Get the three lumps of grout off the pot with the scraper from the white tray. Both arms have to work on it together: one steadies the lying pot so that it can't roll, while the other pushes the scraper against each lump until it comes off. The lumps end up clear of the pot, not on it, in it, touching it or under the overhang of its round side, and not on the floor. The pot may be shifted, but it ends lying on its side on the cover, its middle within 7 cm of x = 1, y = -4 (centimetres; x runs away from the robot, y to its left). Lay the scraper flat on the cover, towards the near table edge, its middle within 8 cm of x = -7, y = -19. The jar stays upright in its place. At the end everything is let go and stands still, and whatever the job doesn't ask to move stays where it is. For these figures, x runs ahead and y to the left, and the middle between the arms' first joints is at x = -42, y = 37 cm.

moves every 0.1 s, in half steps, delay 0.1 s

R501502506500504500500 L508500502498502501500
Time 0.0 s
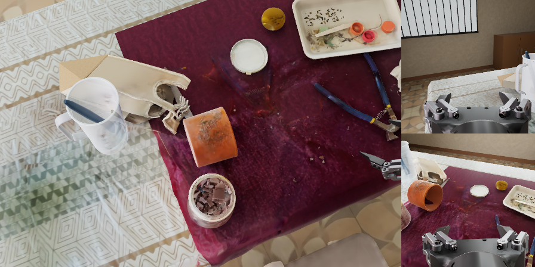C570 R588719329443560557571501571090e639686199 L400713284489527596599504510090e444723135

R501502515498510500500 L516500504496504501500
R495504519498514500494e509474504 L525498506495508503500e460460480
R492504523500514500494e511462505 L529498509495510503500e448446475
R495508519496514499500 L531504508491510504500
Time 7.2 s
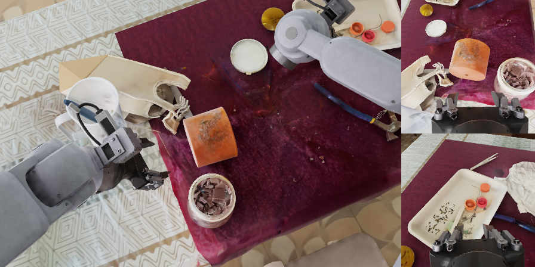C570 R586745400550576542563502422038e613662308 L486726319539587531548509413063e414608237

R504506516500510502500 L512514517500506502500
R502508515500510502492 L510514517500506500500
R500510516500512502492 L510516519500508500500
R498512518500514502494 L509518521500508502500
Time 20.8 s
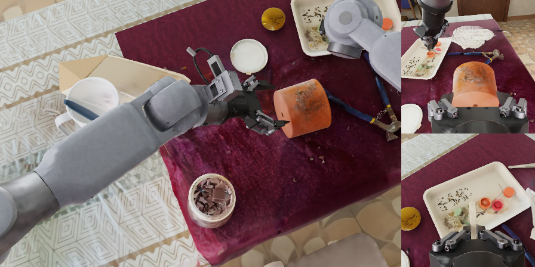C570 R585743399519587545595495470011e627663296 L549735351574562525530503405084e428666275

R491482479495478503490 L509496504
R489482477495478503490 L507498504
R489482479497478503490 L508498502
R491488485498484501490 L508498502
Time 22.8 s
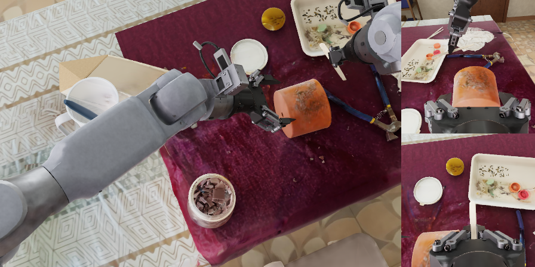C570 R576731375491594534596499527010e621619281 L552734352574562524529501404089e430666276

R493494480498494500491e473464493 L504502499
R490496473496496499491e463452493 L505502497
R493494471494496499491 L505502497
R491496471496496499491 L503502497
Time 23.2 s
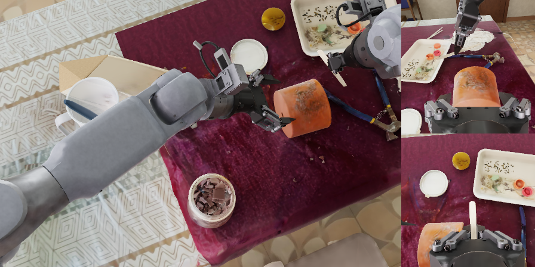C570 R574730371491595531595499530010e616612279 L552734353574562524529501404089e431666276

R490494473496496499491e463460491 L503502497
R488494472496496501491e450450494 L505502497
R494496474496496499491 L504502499
R494500474 L502502499
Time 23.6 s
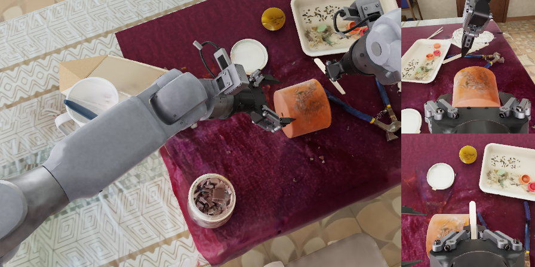C570 R573729365490595528594500533010e610605277 L552734353574562524529501404089e431666276

R490496475496498499491e456464493 L503502497
R490496473e439454495 L503502497
R493498471497500497491 L503502497
R492502467494500499491 L502502499
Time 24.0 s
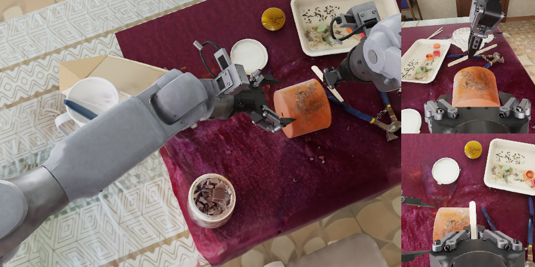C570 R571729360491596526594500534010e602599276 L552734352574562524529501404089e431666276

R489496470494500499491e448468493
R490496473e435462494
R495500472497500497491
R495502472
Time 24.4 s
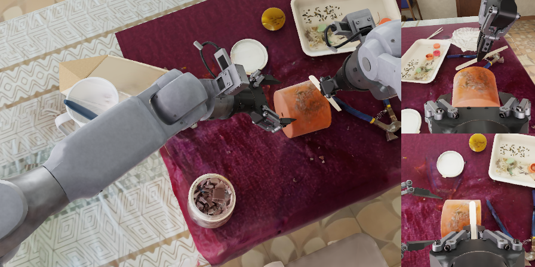C570 R569728354491597523594500534010e594594274 L552734352575562524529501404089e431666276

R492498475496500499491e454478493
R491498477e444476494
R495500478497500497491
R495502478
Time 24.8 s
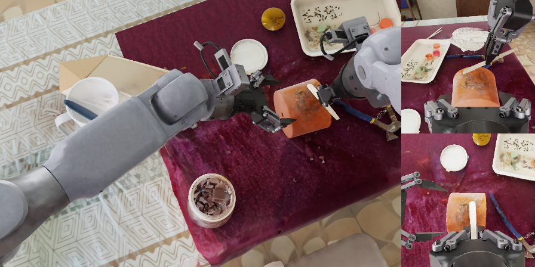C570 R567727350492597521594500534010e587590272 L552734352575562523529501404089e431667276

R492498484e462486495
R494498484498500500491e454484495
R498500485
R495502486
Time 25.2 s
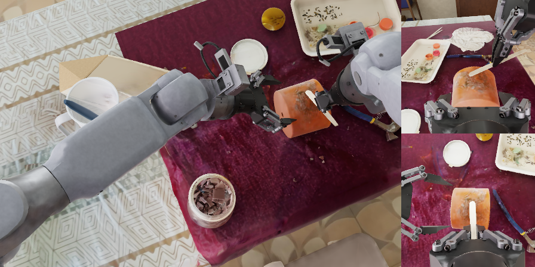C570 R566727347493598520594500534010e581588271 L552734352575562523529501404089e431667276

R495500488498500500490
R494498490e472494497
R494498490e470492497
R498500489498500500491
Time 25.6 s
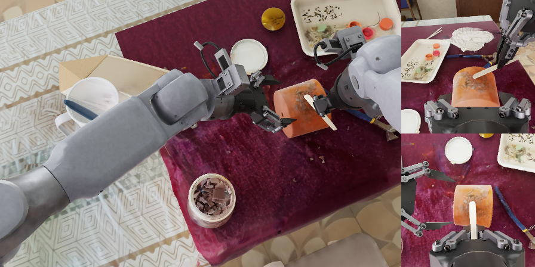C570 R565727345493598520594500534010e579587270 L552734352575562523529501404089e431667276

R498502491
R496500493
R494500492
R494498492498500500490
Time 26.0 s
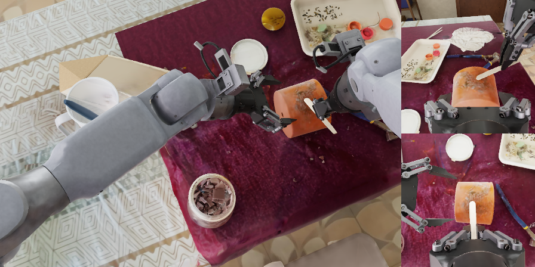C570 R565727343493598519594500534010e577586269 L552734352575562523529501404089e431667276

R494498492
R494498492
R494498490
R494498492498500500490
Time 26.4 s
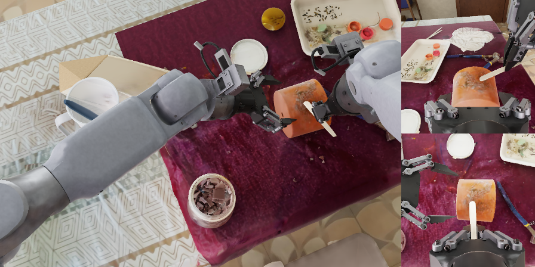C570 R565727341494598518594500534010e576586269 L552734352575562523529501404089e431667276

R495498497
R496500501
R496500501
R496500501
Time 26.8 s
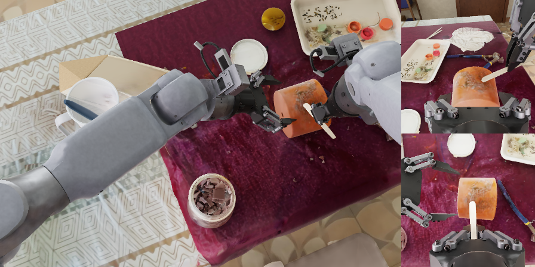C570 R564727340494598517594500534010e576586268 L552734352575562523529501404089e431667276

hold
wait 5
L508510502
L514520501
L516530502
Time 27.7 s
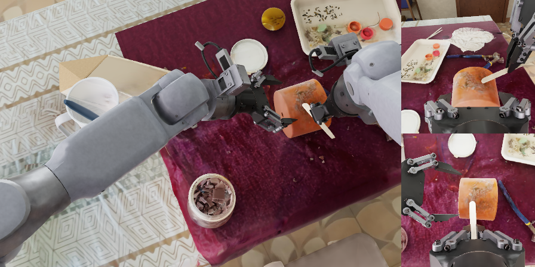C570 R564727340494598517594500534010e576586268 L554736352575562523529501404089e432668277

L514532503
L507524504
L501518502
L497516503
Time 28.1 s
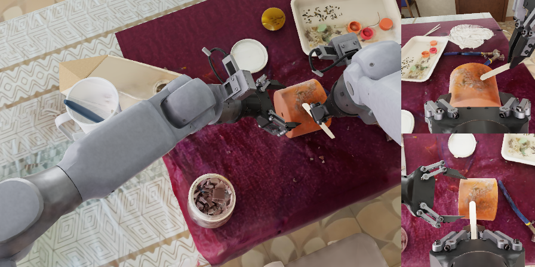C570 R564727340494598517594500534010e576586268 L556741353575562523529501404089e434670278

L498512501
L498510500
L496510499
L496514499
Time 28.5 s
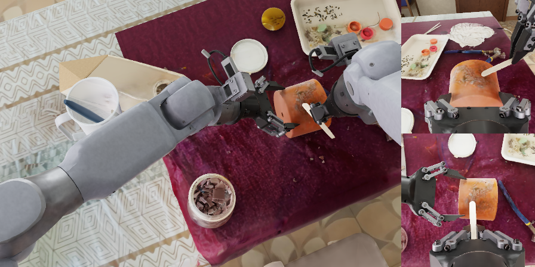C570 R564727340494598517594500534010e576586268 L555743353575562523529501404089e435672278

L496514499
L495516497500500502485
L493518496500500502485
L493516496498500501485
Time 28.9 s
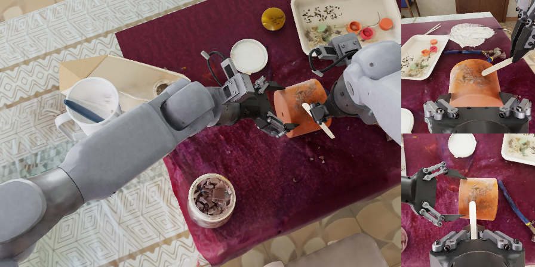C570 R564727340494598517594500534010e576586268 L556743353575561524529502404090e435672278

L493516496
L491516496
L491516496
L493516496
L493516496
L491516496
L491516496
L493516496
L493516496
L491516496
L491516496
L493516496
R503504503 L493516496
R505510505 L491516496
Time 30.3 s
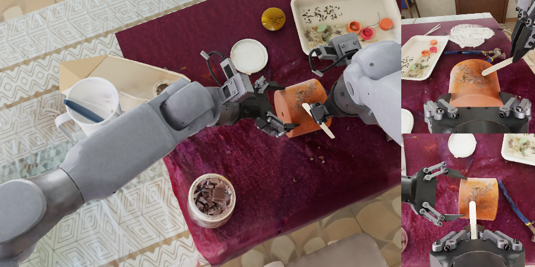C570 R564727341494598517594500534010e576586269 L556743353576561524529502404090e435672278

R509514506 L491516496
R509516506 L493516496
R507514506 L493516496
R505512503 L491516496
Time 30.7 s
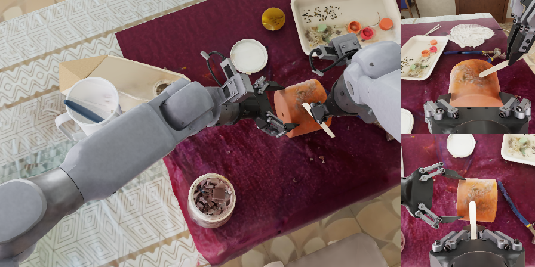C570 R565729342494598517594500534010e576587271 L556743353576561524529501404090e435672278

R503508505 L491516496
R501504504 L493516496
R498502508 L493516496
R498502508 L491516496
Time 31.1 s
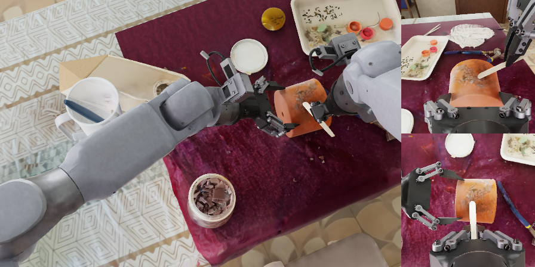C570 R565730343494598517594500534010e576588273 L556743353576561524529501404089e435672278

R498504510 L491516496
R498504510 L493516494
R496504509 L494518492
R495502511 L494518492
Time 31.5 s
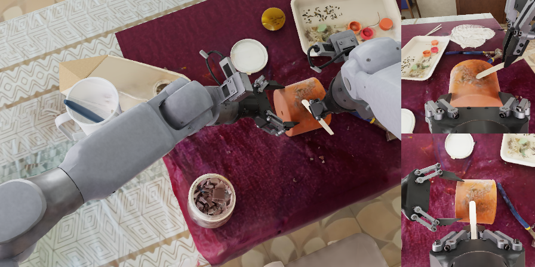C570 R564730344494598517594500534010e576588274 L555743354576561524529502404087e434672278

R495500511 L494518490
R498500508 L494518490
R498500508 L494518490
R496500507 L494518490
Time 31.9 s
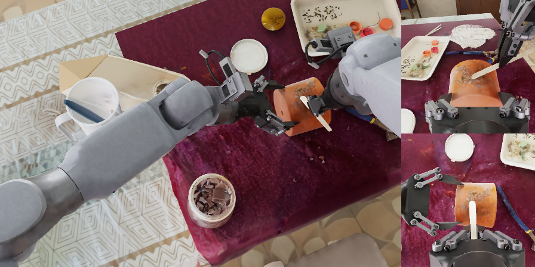C570 R564731346494598517594499534010e575589275 L555743354576561524529502404087e434672278

R495502511 L494518490
R492502515 L494518490
R495502511 L494520490
R496502509 L495520488
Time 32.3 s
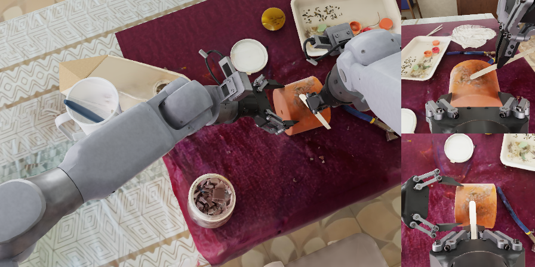C570 R563731347495599516594500534010e575589276 L555743354576561525530502405086e434672277

R495504511 L495520486
R495504511 L497520487
R495504511 L498520485
R495502513 L498522485497502505490
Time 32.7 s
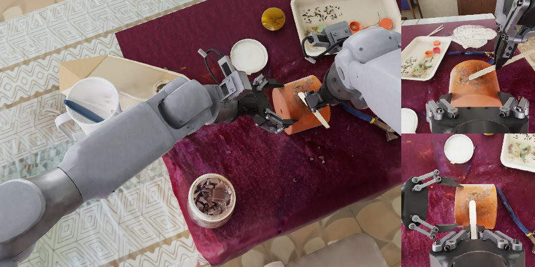C570 R563731348495599516594500534010e574590277 L555743355576561525530502405085e434672277

R495502513 L498522483497502505490
R495498511 L498522483497502505490
R496492509 L498522481495502503490
R496486507 L498524481495502503490
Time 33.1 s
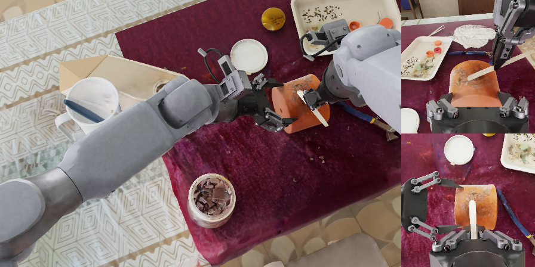C570 R563731349495599516594500534010e574590278 L555742355575561526530503405084e434672277

R497482505 L498524481495502503490
R497486505 L498522481495502503490
R499494504 L498524481495502503490
L498524481495502503490
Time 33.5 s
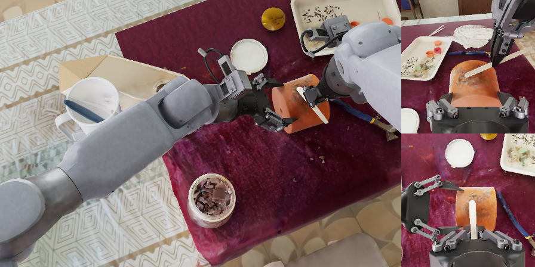C570 R562729350494598517594500534010e574590277 L555742355575561526530503405084e434672277

L498524481495502503490
L498524481495502503490
L498524481495502505490
L498524481495502505490
L498524481495502503490
L498524481495502503490
L498524481495502503490
L498524481495502503490
L498524481495502503490
L498524481495502503490
R503498497492500498490 L498524481495502505490
R503496495485500494491 L498524481495502505490
R506498493489500495491 L498524481495502503490
R505502487493500496491 L498524481495502503490
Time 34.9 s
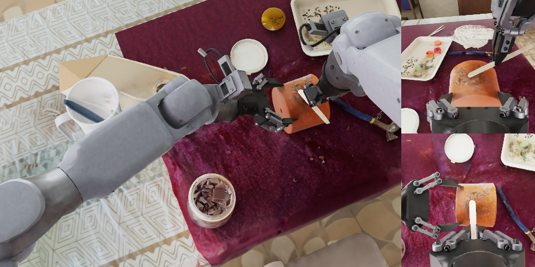C570 R563728349496599510594500534010e572590278 L555742355575561526530503405084e434672277

R506504485e475498500 L498524481495502503490
R504506493e472498504 L498524481495502503490
R507512498 L498524481495502503490
R504512499 L498524481495502505490
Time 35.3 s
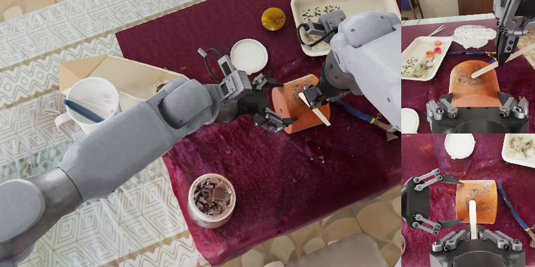C570 R563729347497600508594500534010e569590279 L555742355575561526530503405084e434672277

R500508502 L498524481495502505490
R499504506 L498524481495502503490
R498504508 L498524481495502503490
R498504508 L498524481495502503490
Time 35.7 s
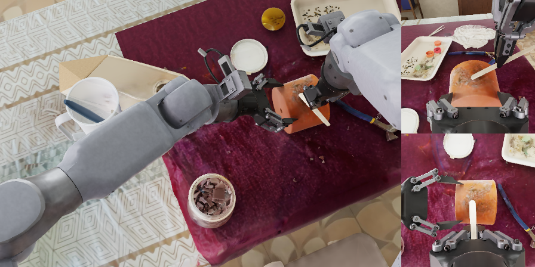C570 R563730348497600508594500534010e569591280 L555742355575561526530503405084e434672277

R498504508 L498524481495502503490
R496504507e486504507 L498524481495502503490
R496502507e484504506 L501522480495502505490
R496502509 L501522478497502505490
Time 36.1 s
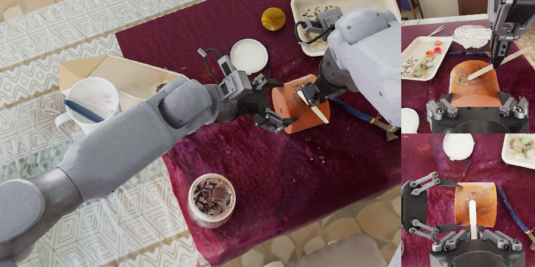C570 R563730349498600507594500534010e567591281 L555742355575561526530502405084e434672277

R495502511 L499522477497504503490
R495504513 L502522476495504503490
R494504517 L502522476495504503490
R493500519 L502522476495504503490
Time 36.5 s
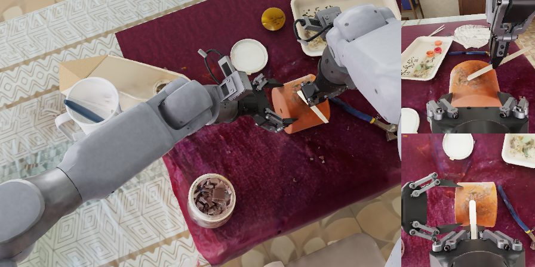C570 R562731350498600507594500534010e566592282 L555742355575561526531503405084e434672277

R494498515 L502522476495504503490
R497498505 L500522475495502503490
R497498505 L499522477495502503490
R496498507 L499522479495502505490
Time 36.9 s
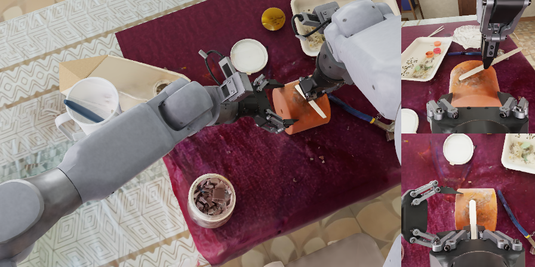C570 R562730353497600508594500534010e566592283 L555742354575561526530503405084e434672277

R496498507 L498522481495502505490
R497496503 L498522481495502503490
R497494503 L498522481495502503490
R497492503 L498522481495502503490
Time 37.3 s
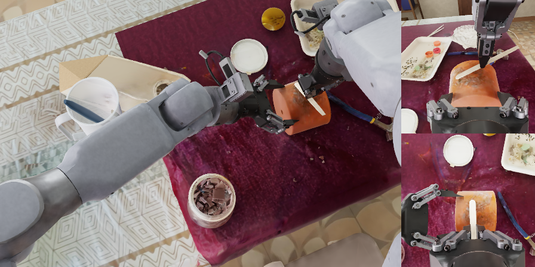C570 R561729354497600508594500534010e566592283 L555742354575561526530503405084e434672277

R499492504 L498522481495502503490
R500496502 L498522481495502503490
L498522481495502503490
L498522481495502503490
